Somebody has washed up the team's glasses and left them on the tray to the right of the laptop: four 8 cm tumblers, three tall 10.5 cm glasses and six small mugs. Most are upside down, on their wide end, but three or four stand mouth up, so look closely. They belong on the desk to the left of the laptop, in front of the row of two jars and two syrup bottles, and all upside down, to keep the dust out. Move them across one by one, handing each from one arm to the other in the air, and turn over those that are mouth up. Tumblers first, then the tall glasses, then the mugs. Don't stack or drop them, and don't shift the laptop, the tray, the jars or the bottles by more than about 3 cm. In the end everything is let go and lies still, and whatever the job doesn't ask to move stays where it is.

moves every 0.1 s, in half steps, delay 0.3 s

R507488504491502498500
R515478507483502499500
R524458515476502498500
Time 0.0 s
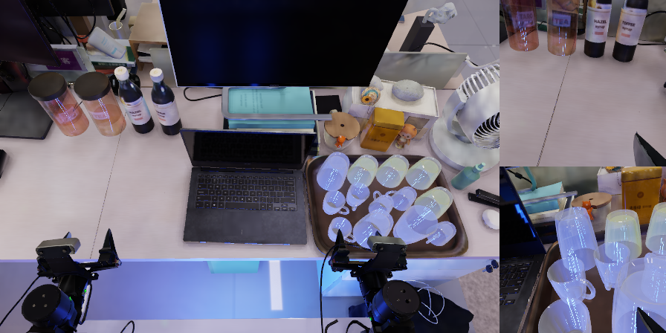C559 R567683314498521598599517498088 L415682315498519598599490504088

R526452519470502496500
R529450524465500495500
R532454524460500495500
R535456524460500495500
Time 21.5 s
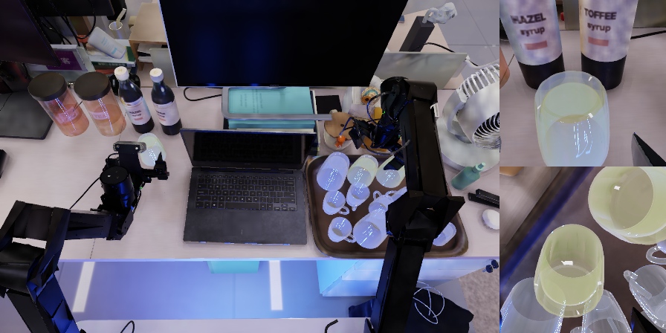C559 R585686365505600502566499424082 L434696377508531595600500492085

hold
hold
hold
R499512502 L505496494
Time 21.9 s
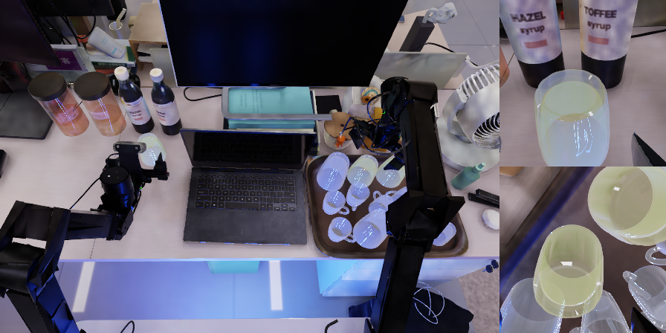C559 R586686365505600502566498425082 L434696377508531595600500492085

R500526503 L510496488502504501500
R501532506 L514496480502508501500
R501530506 L518494478502510501500
R501526506 L522488477502512501500
R501522506 L525488474503512503500
R501514506 L526492469503512503500
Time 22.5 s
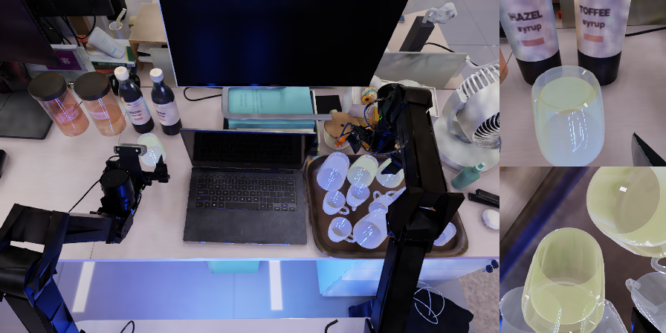C559 R586692365505600500566497425082 L435696374509531595600500491085

R501508506 L527492468503514503500
R502500504502502501460 L527488471504514501500
R500496503502502501460 L527488471504514501500
R499496502500500500460 L527490468504514501500
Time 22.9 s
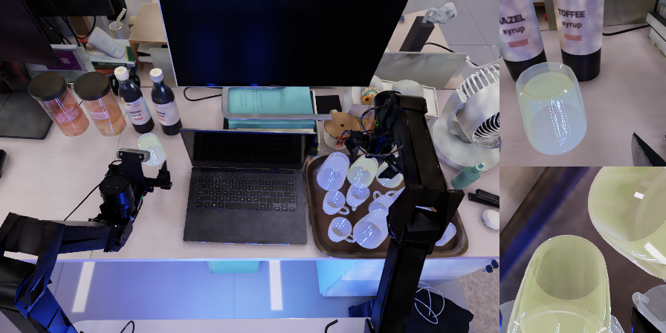C559 R586697365505600501566497425082 L439694369515530594599501484085

R497498500500500500460 L527490468503514503500
R498486499500500500460 L527490468503514503500
R500476500500500500460 L527492468503516503500
R498458499 L528494466502516501500
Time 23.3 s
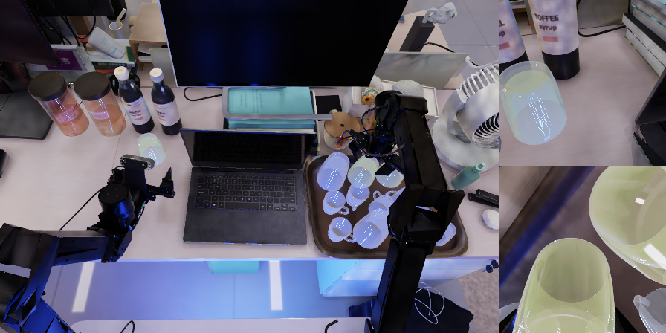C559 R586697365505600502566498425059 L444691363522529593597502476085

R498448499501500498490 L528492466503514503500
R499438492504502498490 L528492466503514503500
R500432487504502498490 L527494468503514503500
R497424479505502497490 L527494468502514501500
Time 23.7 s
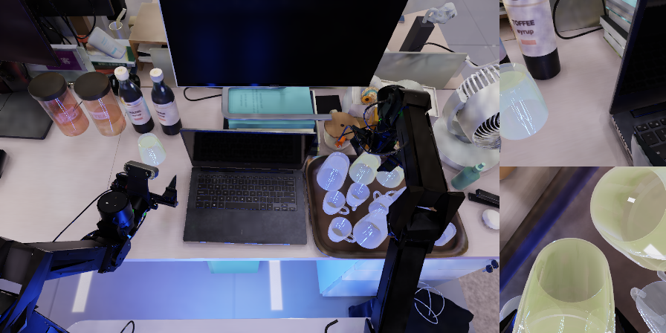C559 R586692366505600503566499425059 L448689357530527591595503468085

R496420473507502495490 L525494466502516501500
R490426465507502495490 L525494466503516503500
R482428462507504495490 L527498465503514503500
R465440461505504497490 L529498465502514501500
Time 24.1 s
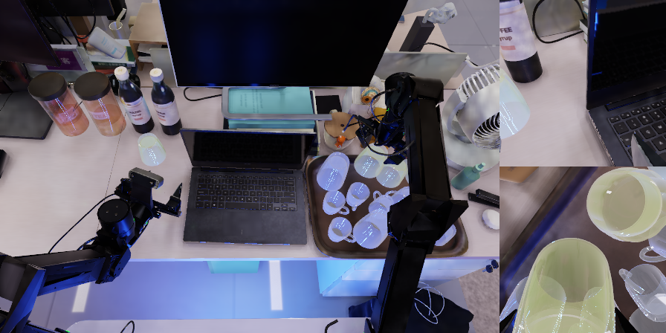C559 R586680364507600506566500425059 L453687351537526589592504461085

R450454461 L525494466503514503500
R439468464 L525492466503514503500
R433476468 L527498465502516501500
R433484471502504501490 L527500465502516501500
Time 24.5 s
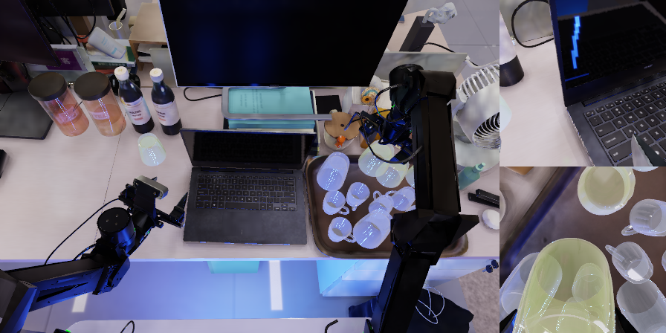C559 R582668358510599509565500424059 L458686345544524586588505454085

R432488472 L527498465503516503500
R431492477503504503490 L527496465503514503500
R430494478505504504490 L525496464502514504500
R431498479505504504490 L524498465500514503500
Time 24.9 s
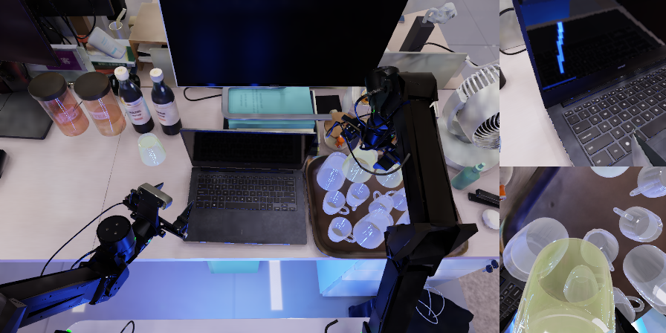C559 R570665351509599508565500424059 L462684339551523583584506446085

R429498480503504503490 L524500465500514503500
R429500480503504503490 L524502465500514503500
R430502478502504504490 L524502468502514501500
R431502479503504503490 L520502473502512501500
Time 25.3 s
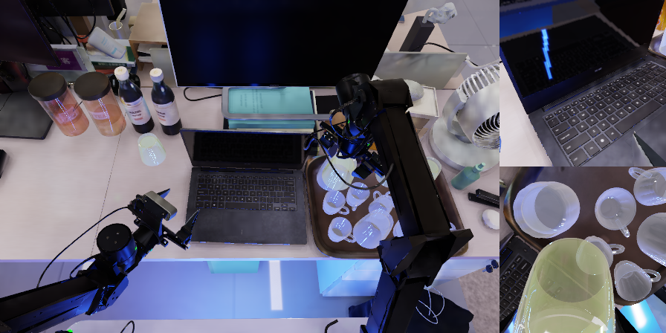C559 R556665347508599508565501424059 L466681333558521579579508440085

R430502478505504504490 L519500474503512503500
R430502478505504504490 L516498477503510503500
R430502478503504505490 L516502477500510503500
R430504481503504505490 L514502480500508503500
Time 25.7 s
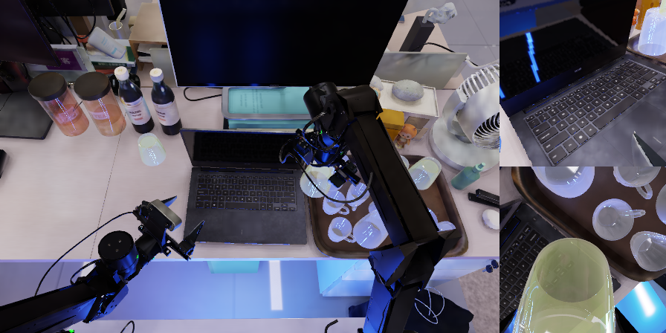C559 R542666342507599508565502424059 L470681327563520575575509434085

R430506478 L511504481500508503500
R428508477 L510504482500508503500
R428510477502502504490 L511504483500508503500
R430512478 L510504485500506503500
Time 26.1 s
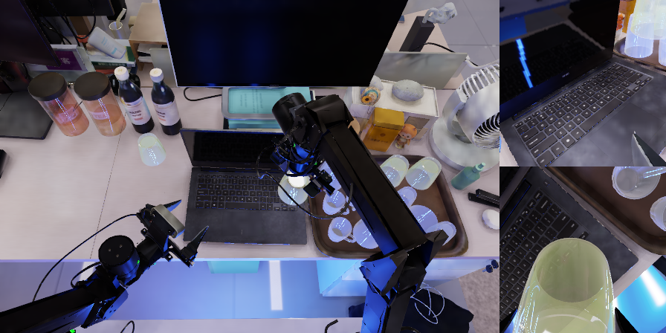C559 R529667338505599509564504424059 L473679324567519572572511431085

R429512480502504504490 L509506486499506502500
R429512480502504504490 L507506488
R429510480503504505490 L507504488499506502500
R436508480503504505490 L506504489
